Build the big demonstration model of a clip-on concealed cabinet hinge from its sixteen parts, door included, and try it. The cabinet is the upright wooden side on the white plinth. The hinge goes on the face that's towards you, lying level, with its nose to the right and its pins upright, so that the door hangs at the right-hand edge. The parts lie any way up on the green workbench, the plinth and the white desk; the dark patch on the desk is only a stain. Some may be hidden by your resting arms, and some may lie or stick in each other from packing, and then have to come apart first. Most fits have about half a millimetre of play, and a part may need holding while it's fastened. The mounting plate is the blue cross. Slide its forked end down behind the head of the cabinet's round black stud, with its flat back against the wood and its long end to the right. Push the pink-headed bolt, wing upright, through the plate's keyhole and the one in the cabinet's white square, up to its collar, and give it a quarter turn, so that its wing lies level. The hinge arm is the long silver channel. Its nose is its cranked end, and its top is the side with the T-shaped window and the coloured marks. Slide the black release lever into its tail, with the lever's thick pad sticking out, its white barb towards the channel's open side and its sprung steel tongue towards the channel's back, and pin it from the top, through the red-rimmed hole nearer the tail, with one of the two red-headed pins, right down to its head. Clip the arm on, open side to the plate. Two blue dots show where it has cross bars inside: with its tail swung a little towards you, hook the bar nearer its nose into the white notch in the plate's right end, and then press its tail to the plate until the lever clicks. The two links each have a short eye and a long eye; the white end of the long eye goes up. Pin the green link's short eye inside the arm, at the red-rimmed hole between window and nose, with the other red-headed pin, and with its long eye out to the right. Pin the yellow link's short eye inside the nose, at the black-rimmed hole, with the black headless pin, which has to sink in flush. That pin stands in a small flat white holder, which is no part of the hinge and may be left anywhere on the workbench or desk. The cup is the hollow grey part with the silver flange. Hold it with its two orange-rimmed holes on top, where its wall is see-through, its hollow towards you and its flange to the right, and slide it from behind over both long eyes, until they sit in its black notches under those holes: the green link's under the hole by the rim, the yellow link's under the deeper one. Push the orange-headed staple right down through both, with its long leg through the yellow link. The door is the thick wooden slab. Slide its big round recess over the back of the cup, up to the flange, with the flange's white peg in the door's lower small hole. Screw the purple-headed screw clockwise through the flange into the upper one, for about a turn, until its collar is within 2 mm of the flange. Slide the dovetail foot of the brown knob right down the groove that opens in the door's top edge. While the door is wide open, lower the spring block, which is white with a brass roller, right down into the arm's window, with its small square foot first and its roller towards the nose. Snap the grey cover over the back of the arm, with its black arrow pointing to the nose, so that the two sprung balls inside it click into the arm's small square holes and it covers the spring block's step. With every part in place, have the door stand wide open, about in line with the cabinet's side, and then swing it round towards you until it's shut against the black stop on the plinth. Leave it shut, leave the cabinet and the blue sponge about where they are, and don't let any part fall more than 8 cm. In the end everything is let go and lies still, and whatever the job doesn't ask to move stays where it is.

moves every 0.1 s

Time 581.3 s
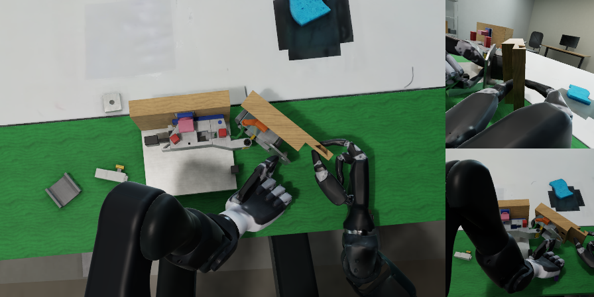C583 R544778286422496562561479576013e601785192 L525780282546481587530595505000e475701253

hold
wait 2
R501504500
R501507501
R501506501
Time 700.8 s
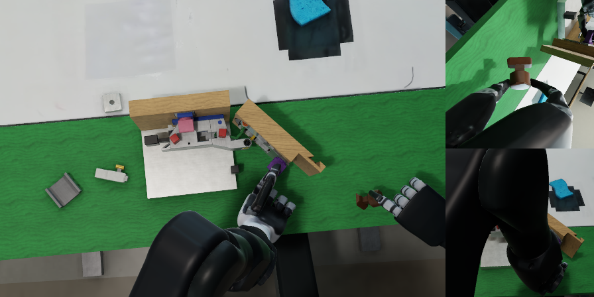C583 R571786264443565551438426525027e639736200 L524776277540505592491600499009e493684242

R503503502511489487490
R503499506512489487490
R503496509512489487490
R503496508512489486490
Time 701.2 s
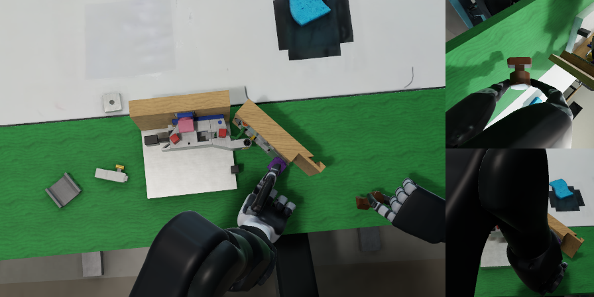C583 R571788264447568551423437505027e638734203 L524776277540505592491600499009e493684242

R503497508512489486490
R503497508512489486490
R503498508512490486490
R503498507512490485490
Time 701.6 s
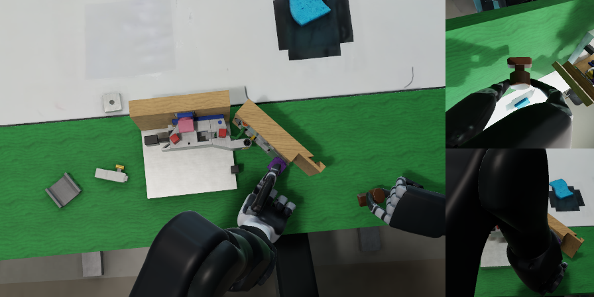C583 R572788266452570554413453483027e638731207 L524776277540505592491600499009e493684242

R503499507511490484490
R503499507511491484490
R502498507511490485490
R501500505511490485490
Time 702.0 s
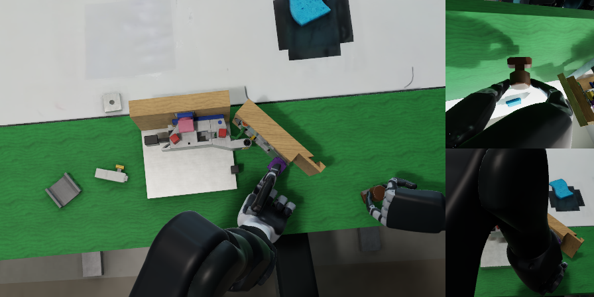C583 R573790267460571557409476466027e637727210 L524776277540505592491600499009e493684242

R501500506511491484490
R500501505508494488490
R500502504505496493490
R502505502504497495490e497493508
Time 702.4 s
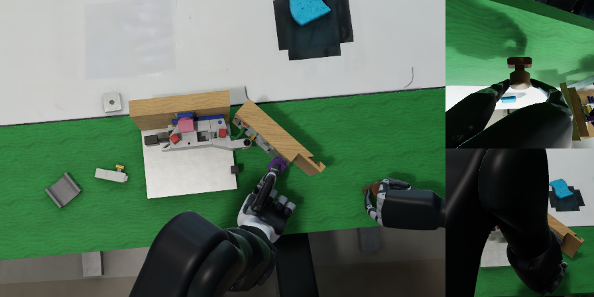C583 R573792268466572560410493458027e637725212 L524776277540505592491600499009e493684242

R502507501503497495490e497494508
R500501507505497495490
R498497509505498497490
R499500504502499498490
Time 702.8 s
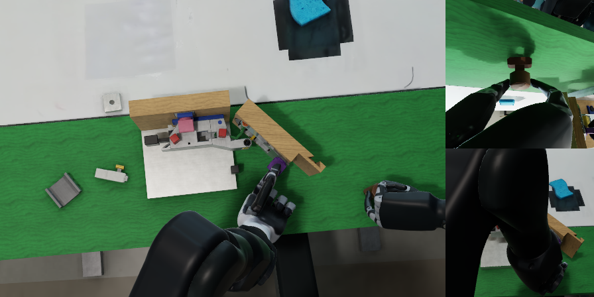C583 R574794268468572561411499455027e636724214 L524776277540505592491600499009e493684242

hold
hold
hold
hold
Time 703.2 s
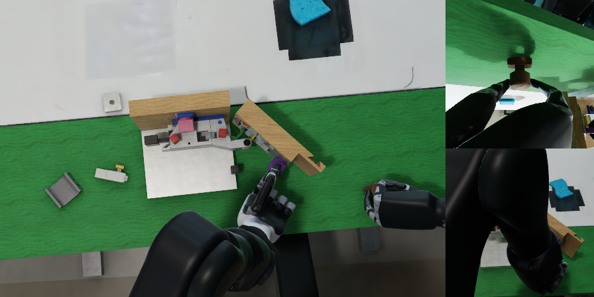C583 R574794269468572562411499455027e636724214 L524776277540505592491600499009e493684242

hold
hold
hold
R500503500
R500506499
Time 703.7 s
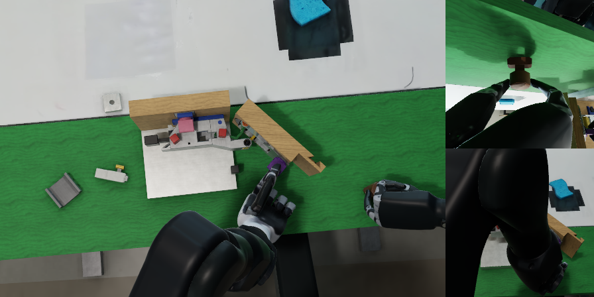C583 R574794269468572562411500455027e636724214 L524776277540505592491600499009e493684242

R500505499
R499505500
R500507500
R500506500
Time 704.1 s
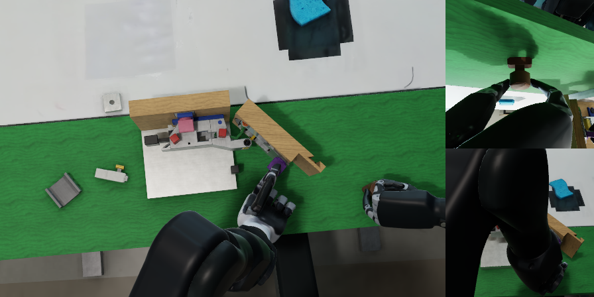C583 R573795269468571562411500454027e635725215 L524776277540505592491600499009e493684242

R500508499
R500500500
R500500500500500500490
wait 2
R500501500500500500525
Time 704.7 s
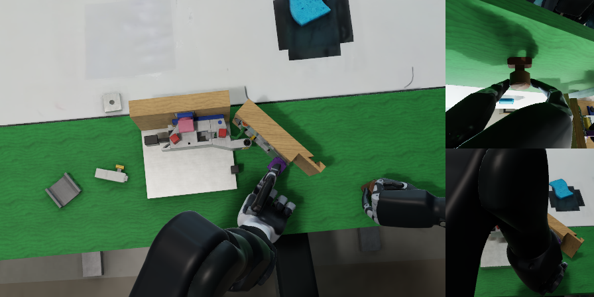C583 R573795270468571563411500454027e635725215 L524776277540505592491600499009e493684242

R501501500500500500525
R500501499500500500519
R500500499500500500505
hold
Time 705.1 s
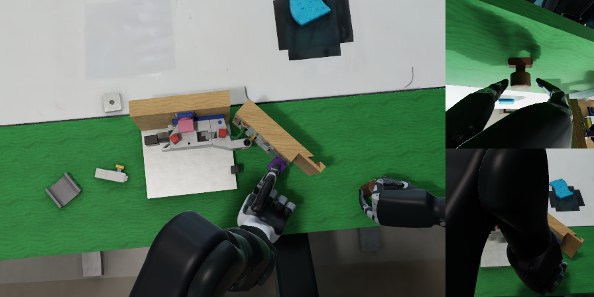C583 R573796270468571563411500454040e635725214 L524776277540505592491600499009e493684242

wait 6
R501496495503504500500
R503492489507508500500
R504491485510512501500
R506494484510514501500
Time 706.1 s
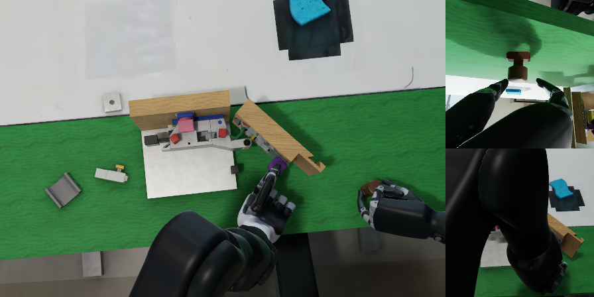C583 R573792268476562574406505466040e638724209 L524776277540505592491600499009e493684242

R503497481510514502500
R501499481510514502500
R499501481509514502500
R498502481509513502500e504524473
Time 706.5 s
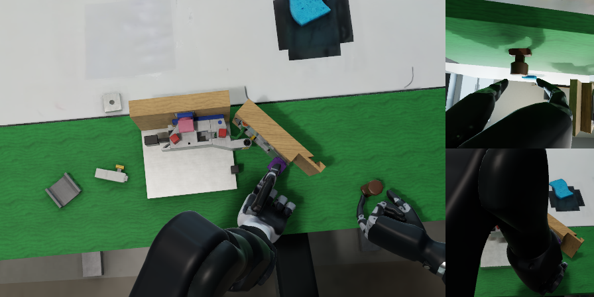C583 R573789265491546588401509485040e640727201 L524776277540505592491600499009e493684242

R496504483509513502500e501532471
R495514476506514503500
R492519475505514504500
R490512483508514505500
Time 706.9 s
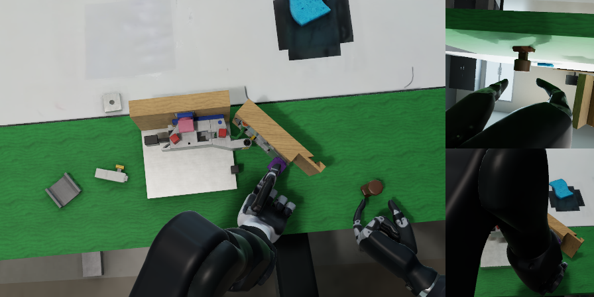C583 R573790261509531595401510506040e640739192 L524776277540505592491600499009e493684242

R490511489509514505500e484554468
R489513491509514505500e479558463
R492522489505514505500
R492526490503512505500
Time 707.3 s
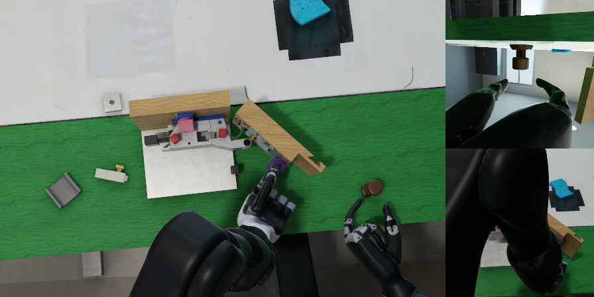C583 R571791260525516596403504524040e633756183 L524776277540505592491600499009e493684242

R495514498504509503500e476538473
R495508499502505503500e484524479
R495510493498501502500
R496509494
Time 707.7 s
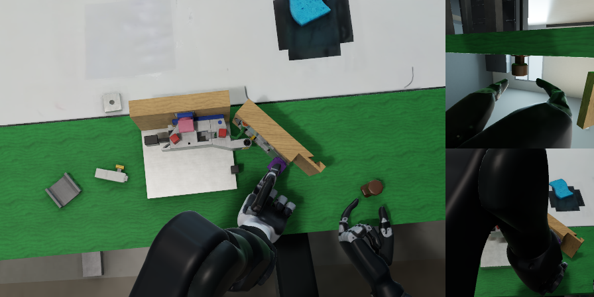C583 R570794260530514594405500530040e628764177 L524776277540505592491600499009e493684242

R499502499
hold
hold
R503499509500501500511
R506498516500501500511
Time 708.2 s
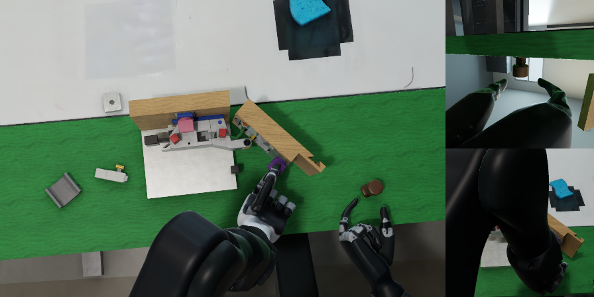C583 R571794261531514594405500531046e628764177 L524776277540505592491600499009e493684242

R506498516500501500507
R504500514e492510493
R503504512e489514488
R501513504
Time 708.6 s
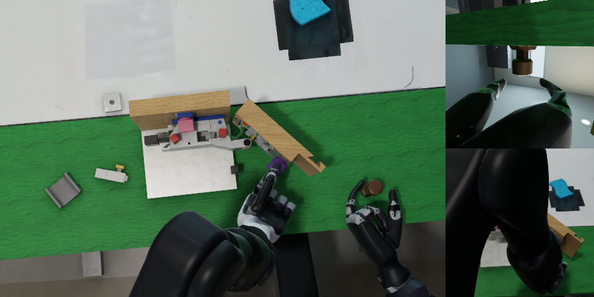C583 R573792267531511594405500532048e627766177 L524776277540505592491600499009e493684242

R498515498496500501500
R501507503
R501505505e490511491
R502505507e488513489
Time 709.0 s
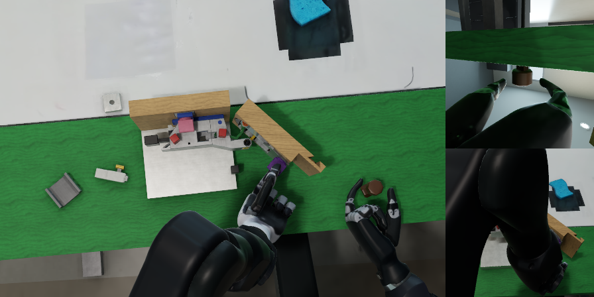C583 R574793269532511594405501532048e625768176 L524776277540505592491600499009e493684242

R500510503
R497513500
R499506501
R499502500e496504496
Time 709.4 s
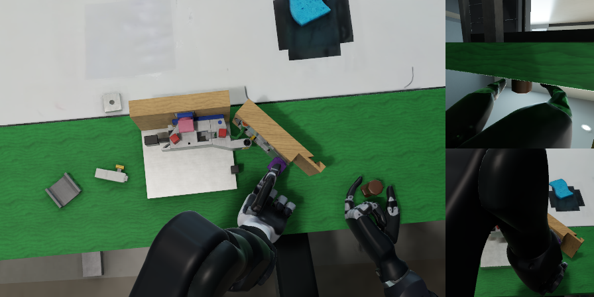C583 R574796270532513594405501532048e622771174 L524776277540505592491600499009e493684242

Re496504496
R499503499
R499503499
R499502499
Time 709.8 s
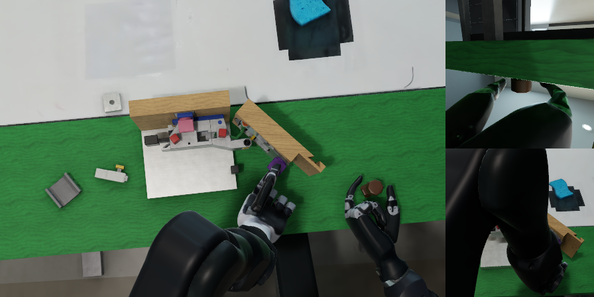C583 R574796270532513594405500532048e622772174 L524776277540505592491600499009e493684242

R499502499
R500502500
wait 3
R499502499
hold
hold
R500501500500500501460
R500501500500500501460
R500501500500500500470
